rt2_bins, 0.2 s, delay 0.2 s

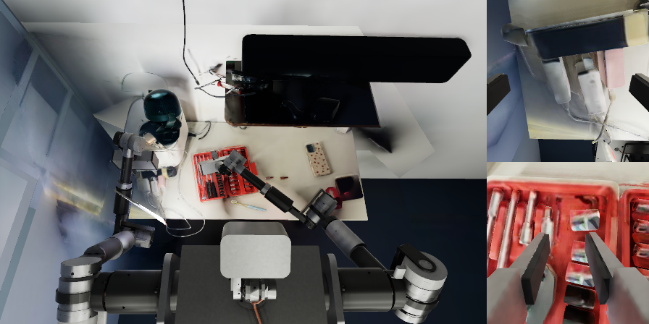R 560 141 52, 54 23 -81, 30 -95 -8, 24. L 473 425 117, 2 1 -100, -1 -100 -1, 82. Camera -21 26 1234, 44 -2 -90, -1 -100 2

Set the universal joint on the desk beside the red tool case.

0 129 128 129 128 128 128 199 128 128 128 128 128 128 0
